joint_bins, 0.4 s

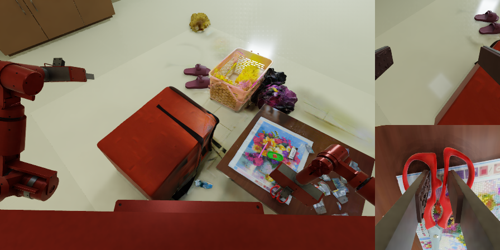R joints 128 -49 -146 -85 54 82 -100, 334 -394 36, 0 1 -100, 72 69 1, 19. L joints -119 -82 107 -116 0 96 -20, 646 419 407, 75 2 -66, 3 -100 0, 94. Torso joints 229. Base. Camera 113 -5 841, 59 2 -81, 2 -100 -1

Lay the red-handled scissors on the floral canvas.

133 120 126 135 125 132 93 9 128 128 128 128 128 128 128 255 128 128 128 128
